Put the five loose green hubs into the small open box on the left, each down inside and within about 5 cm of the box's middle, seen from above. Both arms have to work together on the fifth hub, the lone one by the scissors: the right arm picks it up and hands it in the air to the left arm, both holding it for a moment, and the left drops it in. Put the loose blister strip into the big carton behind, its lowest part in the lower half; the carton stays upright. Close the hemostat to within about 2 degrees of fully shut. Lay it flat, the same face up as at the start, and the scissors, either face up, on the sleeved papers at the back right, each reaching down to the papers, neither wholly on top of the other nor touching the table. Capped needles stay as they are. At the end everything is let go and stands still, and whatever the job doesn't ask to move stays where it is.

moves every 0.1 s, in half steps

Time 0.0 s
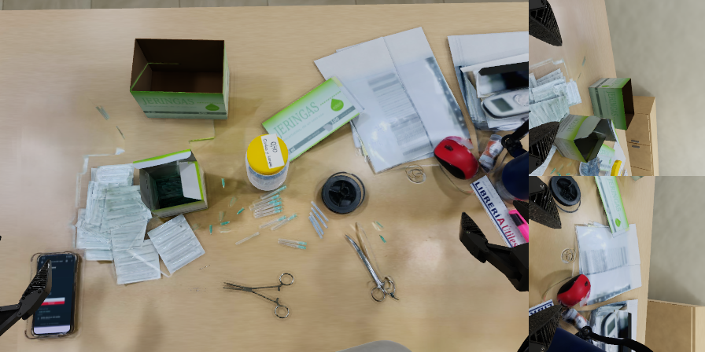C576 R599697286481560578598504521092e581685169 L403694270539528588591502459093e434668148

Re504498498
R504500500500498494500e514494493
R508502499499494488500e529488484
R508504499499490484500e542482477
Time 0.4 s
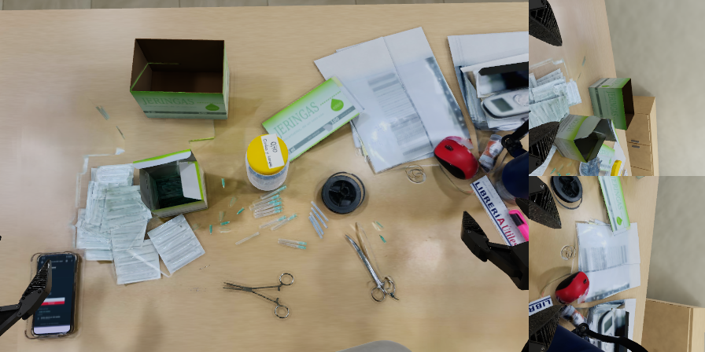C576 R600697286482560578597500523092e584684168 L403694270539528588591502459093e434668148

R508504499499488482500e554474470
R508504501501486480500e566464467
R502504502500484478500e576454464
R494506500500482478500e584444468
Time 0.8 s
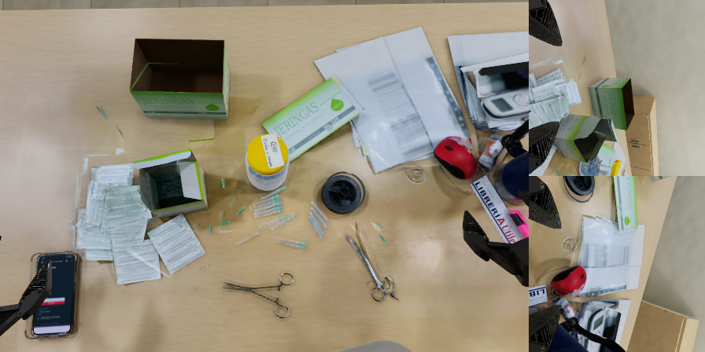C576 R601696288483561577594486532092e596678162 L403694270539528588591502459093e434668148

R480506501501480480500e588434472
R470508498499480482500e591426481
R458508495499478486500e594418491
R445510492499478490500e590410499
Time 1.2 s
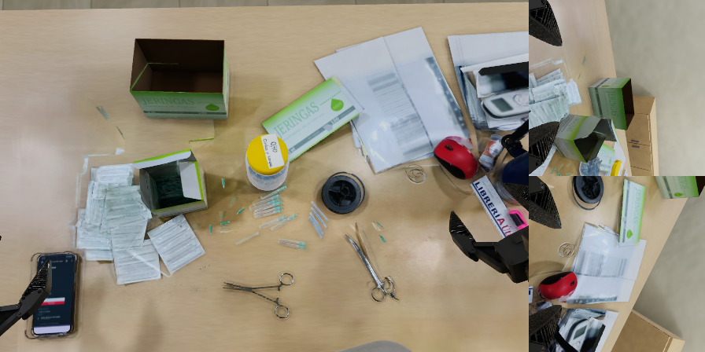C576 R593696289478561576585473546092e617661159 L403694270539528588591502459093e434668148

R439516486496482494500e587404514
R430520479494484498500e582404528
R426522473492484503500e575404541
R425530465486488507500e566408553
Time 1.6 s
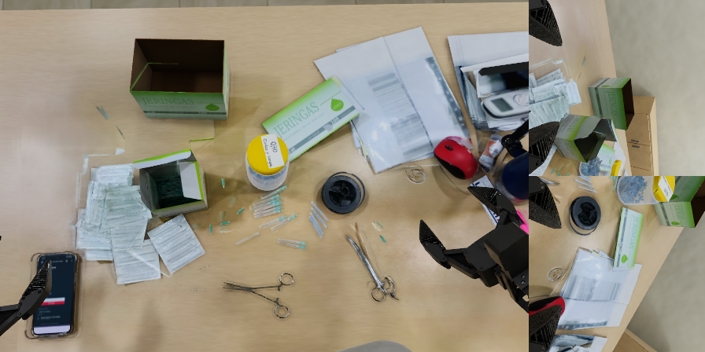C576 R580697287471563572580475554092e631644164 L403694270539528588591502459093e434668148

R431536461482494507500e557414568
R437538456480498507500e546422577
R440542450478502506500e536432582
R450548445474504504500e526444586
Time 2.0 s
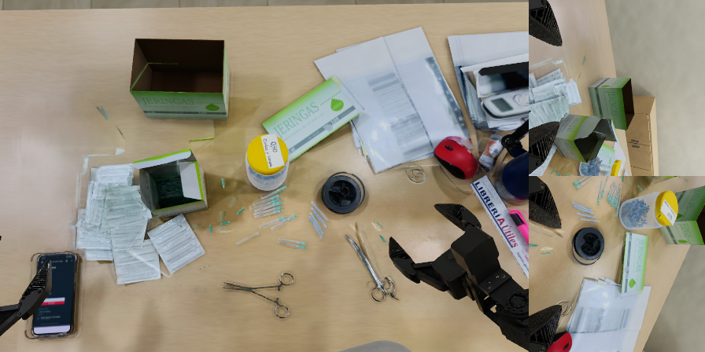C576 R566705278467570563582488556092e641628181 L403694270539528588591502459093e434668148

R454548443474506502500e518454587
R466548444474508500500e510464583
R472546442474506498500e504472578
R480542445476506496500e499480568
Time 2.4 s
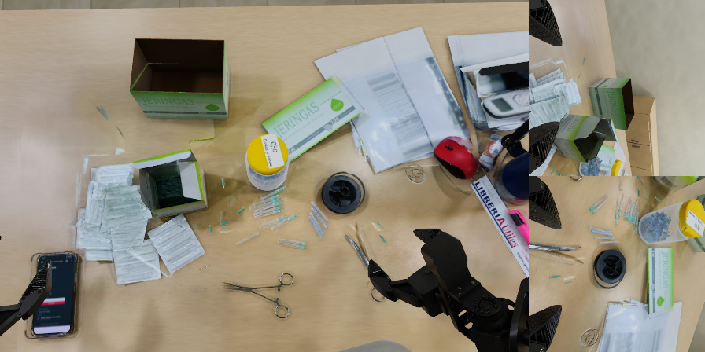C576 R559713268471580552585497553092e643620197 L403694270539528588591502459093e434668148

R482538451480506495500e496488560
R489532459484506495500e495492548
R493524464486504497500e494496534
R496516478492502499500e497498518
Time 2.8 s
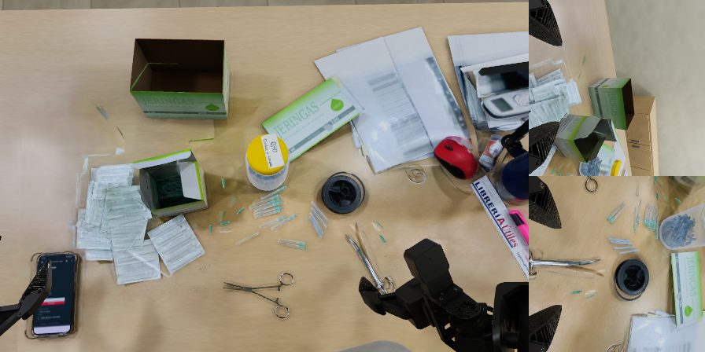C576 R557718261475586544587500550092e643619206 L403694270539528588591502459093e434668148

R500506494e499500508
hold
hold
hold
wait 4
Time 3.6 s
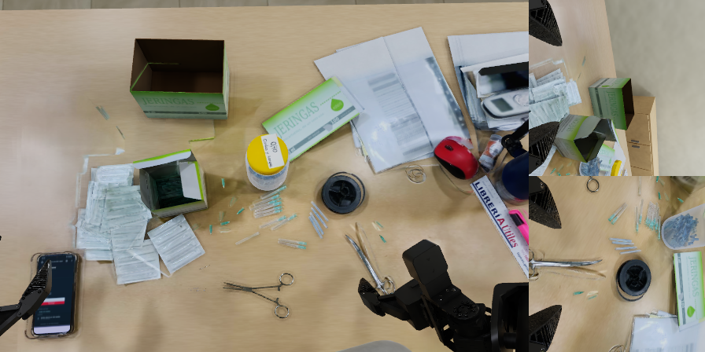C576 R557719260475586544587500549092e643619206 L403694270539528588591502459093e434668148

R500512500500500500484
R498524500500502500484
R498532496498502500469
R498536494498500500476
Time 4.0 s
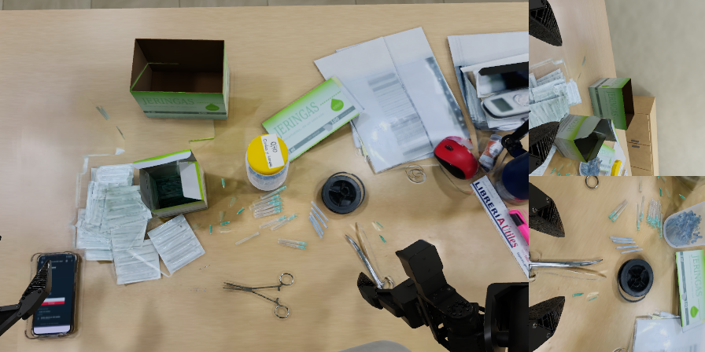C576 R557723261475586545588500548070e641619211 L403694270539528588591502459093e434668148

R498536496498500498467
R498536494498500498476
R498532494498500500472
R500528494498500500482
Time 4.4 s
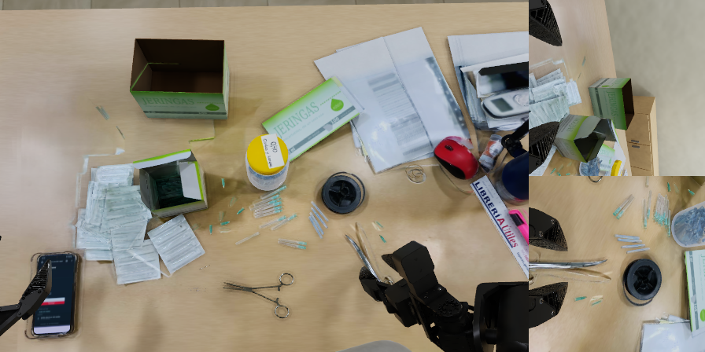C576 R556729261476586544588500548036e640621217 L403694270539528588591502459093e434668148

R498516496500500500489
R500506498
hold
hold
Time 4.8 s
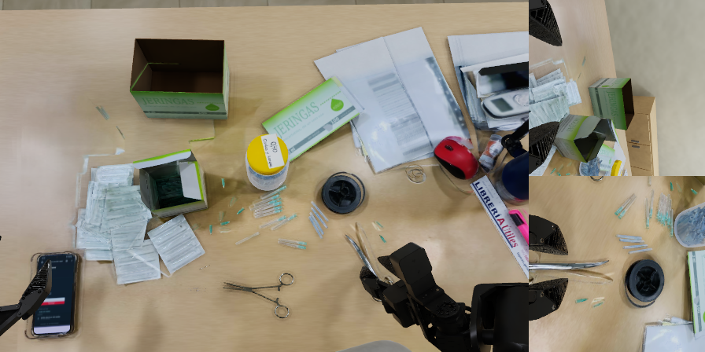C576 R556731261476586544588500548029e639622218 L403694270539528588591502459093e434668148

hold
R500518498
R500536498
R502540494
R502536494
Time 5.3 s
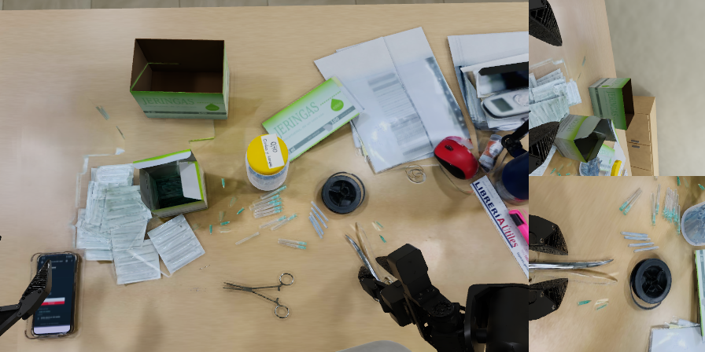C576 R556736261476586545588500548029e638624221 L403694270539528588591502459093e434668148

R500520498498500500471
R498506498498500500471
R498498500500500500480
R500500498500500500494
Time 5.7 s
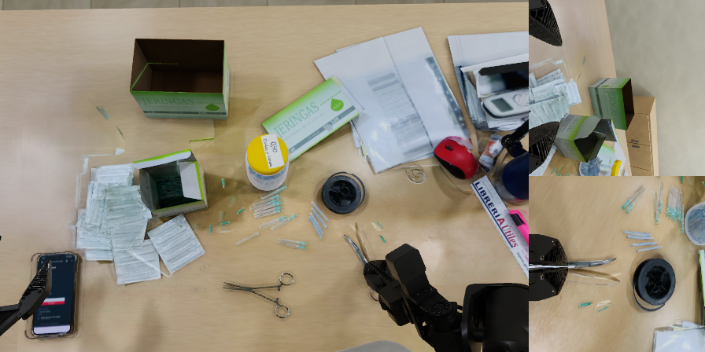C576 R556738261476586544588500548000e637625222 L403694270539528588591502459093e434668148

hold
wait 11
R500500500500500500522
R500500500500500500522
R500502502500500500519
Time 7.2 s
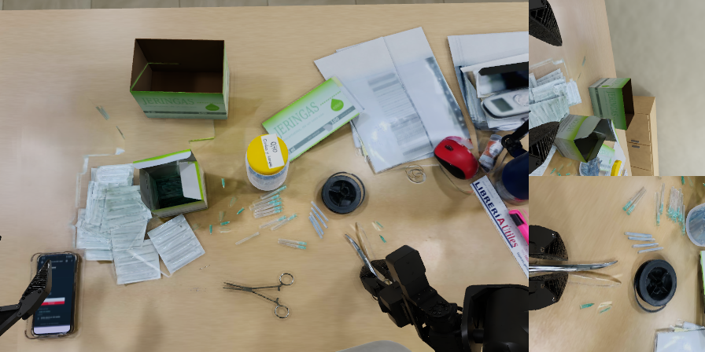C576 R556738260476587544588500548017e637625222 L403694270539528588591502459093e434668148

R500500504500500498508
R498498504
R496496504
R498498502
hold
R498500502502498500500
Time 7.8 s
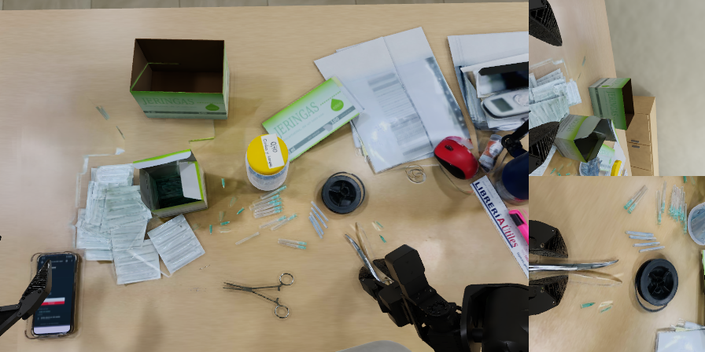C576 R556738260476587544588500548022e637625223 L403694270539528588591502459093e434668148

R498504500500496500500
R500506498500498500478
R504504500500498500478
R502502498500500500486
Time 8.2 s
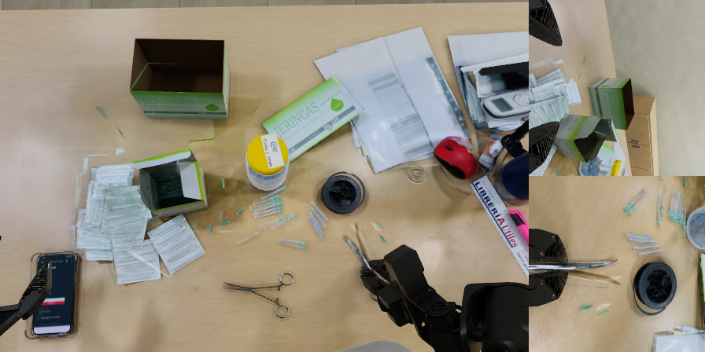C576 R555738260475586544587500550009e637625223 L403694270539528588591502459093e434668148

R504502498500500500493
R504502500500500500493
R504502498500500500493
R504502500
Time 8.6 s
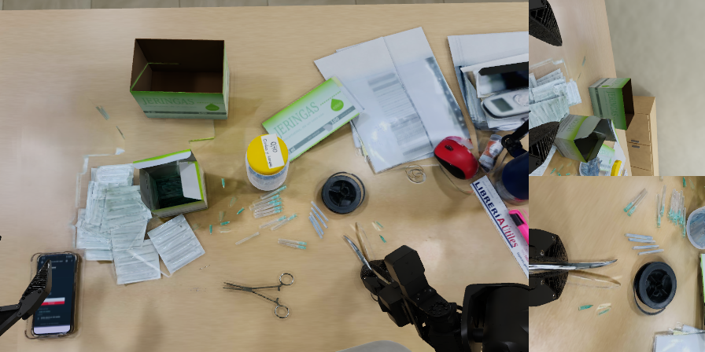C576 R555738260475586544587500550009e637625222 L403694270539528588591502459093e434668148

hold
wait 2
R502484500
R502464500
R497428510
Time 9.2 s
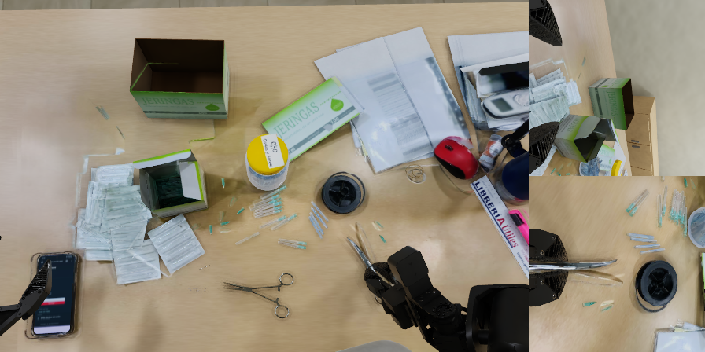C576 R557735259476587542587500550009e639623219 L403694270539528588591502459093e434668148

R495402520
R502402554504502502493
R510414581506504502493
R523440619508506501493
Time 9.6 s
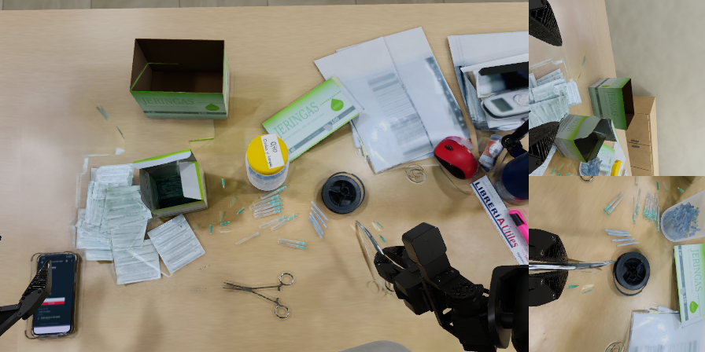C576 R559720268476588542588501548009e641616214 L403694270539528588591502459093e434668148

R532464638506508502493
R539486648504508500493
R539498646504508500493
R541506645504508500493
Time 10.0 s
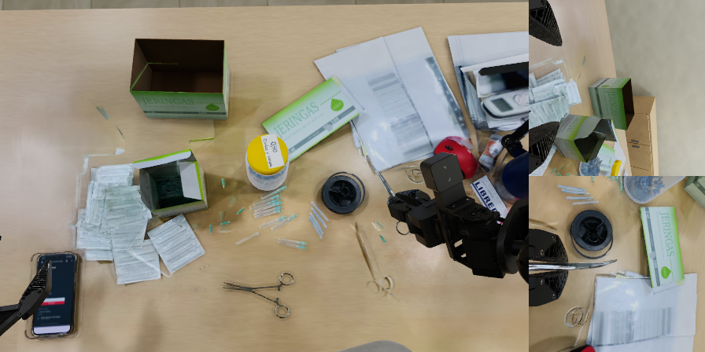C576 R567718296478587544591501542009e636611225 L403694270539528588591502459093e434668148

R540510641504508500493
R540516637502508498493
R540518637502508498493
R540520635502508500493
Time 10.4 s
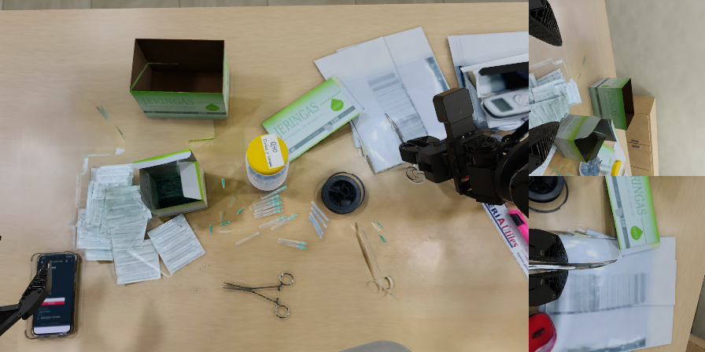C576 R576721323481587546593500537009e627610240 L403694270539528588591502459093e434668148

R544524631500508500493
R543532621500506500493
R542540613502506500493
R532550576
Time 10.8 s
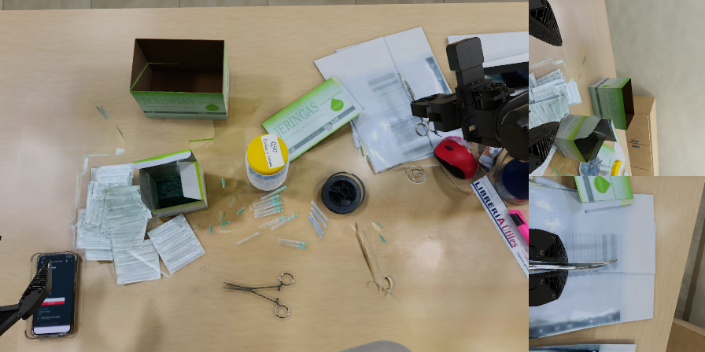C576 R585727347483586548594500533009e615616253 L403694270539528588591502459093e434668148

R517554545
R503548516
R498538504
R494522498498500500515
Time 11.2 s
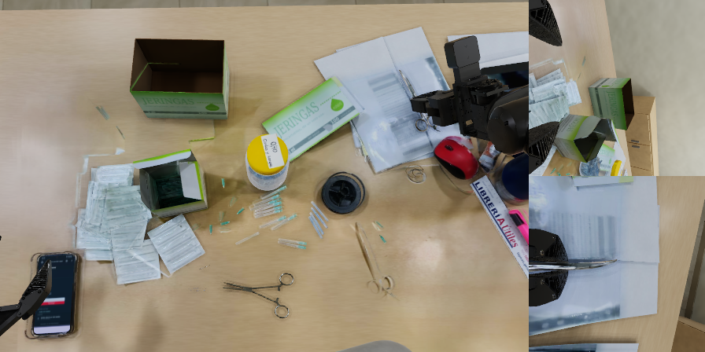C576 R588735351484586548595500532009e609622256 L403694270539528588591502459093e434668148

R492510499500500500515
R490502499500498502512
R490502497500498502505
R492502499
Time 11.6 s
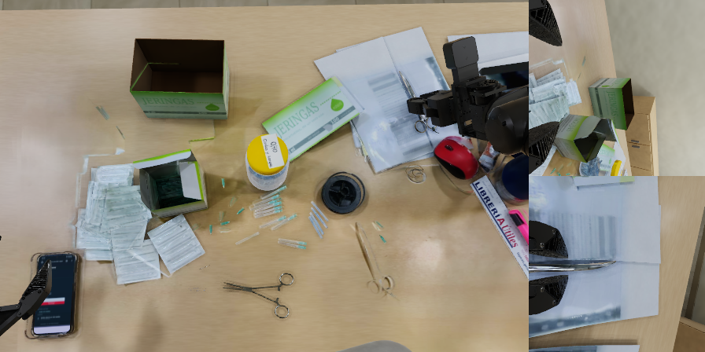C576 R587736351484586548595500532021e608623256 L403694270539528588591502459093e434668148

R494502498
R494502498
R494502498
R496502500
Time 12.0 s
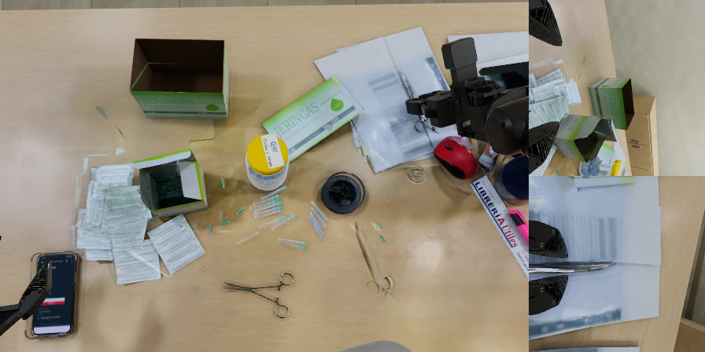C576 R587736351484586548595500532021e609623256 L403694270539528588591502459093e434668148

hold
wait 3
R498482498
R498464496
R482448479500492498500
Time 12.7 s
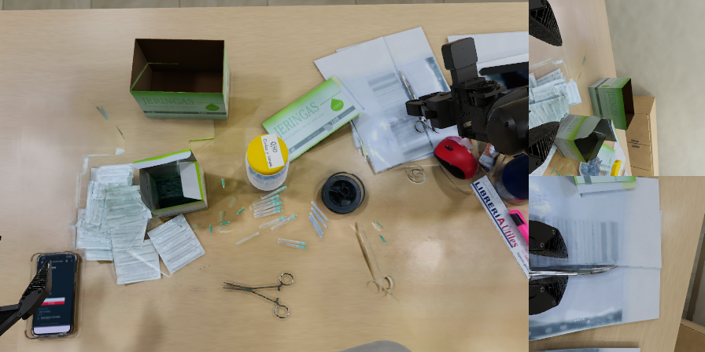C576 R586733349484587547594500534022e611620255 L403694270539528588591502459093e434668148

R465444462500486498500
R441456428498478498500
R427464409498472496500
R416472394496468496500
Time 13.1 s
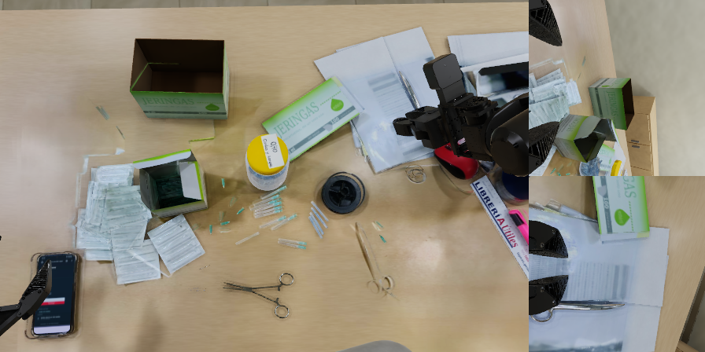C576 R573726334478588542587498549022e617612250 L403694270539528588591502459093e434668148

R414472392496468496500
R416478390498468496500
R414482390498466498500
R414488388496466496500
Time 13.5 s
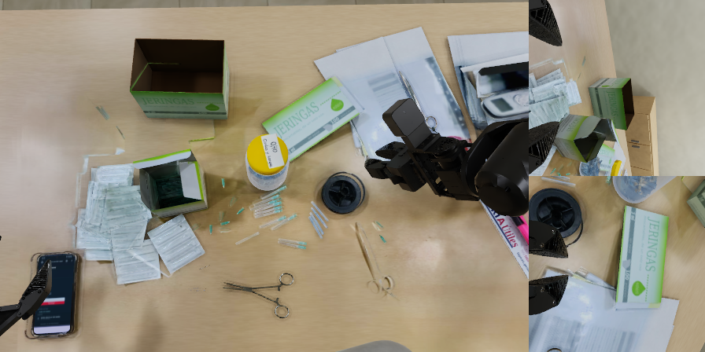C576 R556723311472590534574498568022e621607247 L403694270539528588591502459093e434668148

R416492392496468496500
R412498392498468496506
R414502390498468496506
R414508386496466496509
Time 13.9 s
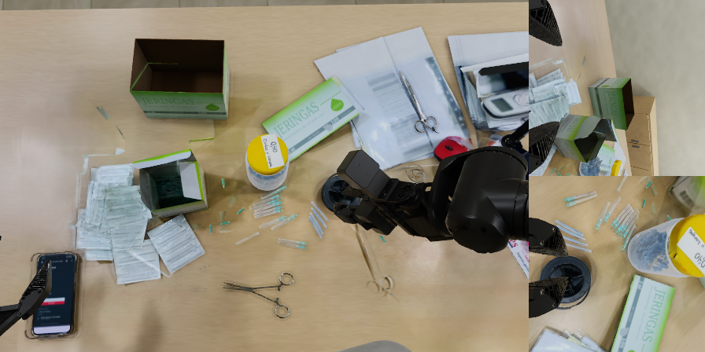C576 R538723290467591526557497582026e617606250 L403694270539528588591502459093e434668148

R413514384496466494506
R413520384496466494509
R411522382494468496506
R415526384494468496509
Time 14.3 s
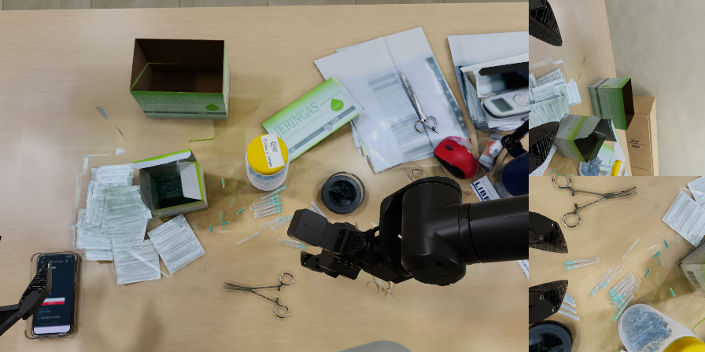C576 R521727268466593516537498593035e606608258 L403694270539528588591502459093e434668148

R416526386494468496507
R429524401496474496508
R440520416496478496505
R462514443496484496500
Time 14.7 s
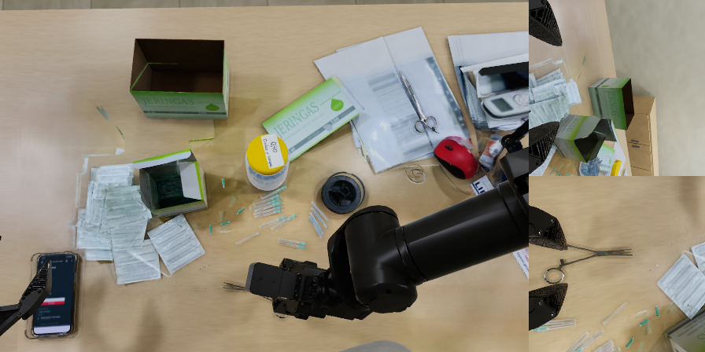C576 R507731249466594507520500598043e591614265 L403694270539528588591502459093e434668148

R475508466498490498500
R493504486
R500502494e502512500
Re506510498
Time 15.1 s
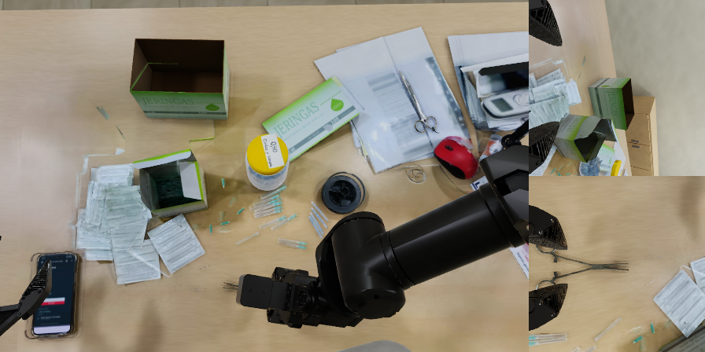C576 R505732246466594505517500599043e588616266 L403694270539528588591502459093e434668148

hold
hold
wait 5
R498516500
R498532500
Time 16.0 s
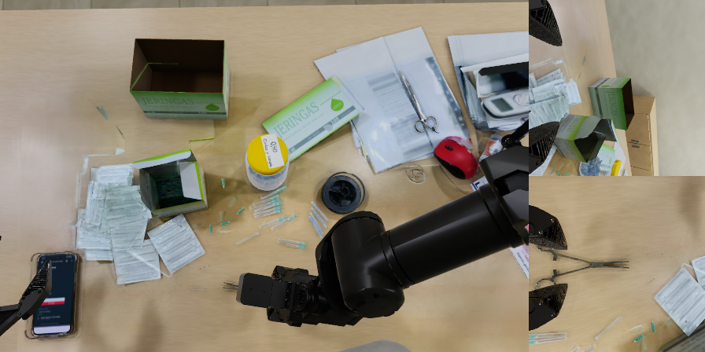C576 R505733247466594506517500599043e588617266 L403694270539528588591502459093e434668148

R498536496
R498532496e504538496
R498518496500502500460e506528496
R498504494498502500460
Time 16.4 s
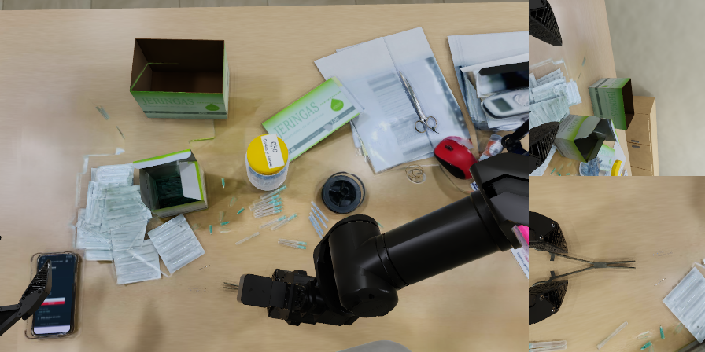C576 R505739247467594506517500598028e588623265 L403694270539528588591502459093e434668148

R496498496498500502466
R496498498500500502481
R498498500500500500481
R498498496500500500481
